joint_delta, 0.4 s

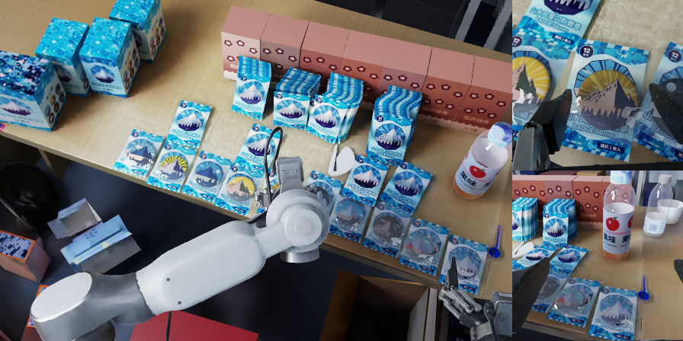R joints -67 45 22 130 52 -31 29, 544 -218 173, 96 12 -26, 13 -99 1, 100. L joints 5 -66 31 -85 -112 21 -85, 657 136 19, 54 19 -82, 34 -94 1, 65. Camera 106 34 1087, 47 14 -87, 28 -96 0

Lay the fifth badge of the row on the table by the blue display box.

L487509532503490480515497
